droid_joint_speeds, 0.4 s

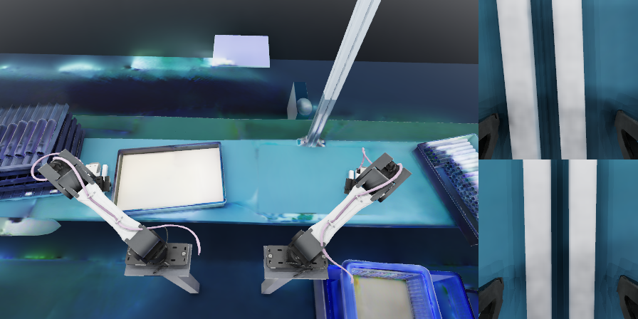R joints -51 150 84 -9 -14 -38, 334 -564 24, 37 -5 -93, -18 -98 -2, 85. L joints 53 154 94 -17 15 44, 322 592 16, 33 1 -94, 13 -99 3, 89. Camera -182 -28 1141, 51 0 -86, 2 -100 2

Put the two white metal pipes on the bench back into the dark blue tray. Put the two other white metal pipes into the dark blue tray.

[0.00, 0.01, 0.01, -0.02, 0.01, 0.00, 0.27, 0.00, 0.00, -0.01, 0.01, 0.00, 0.00, 0.25]
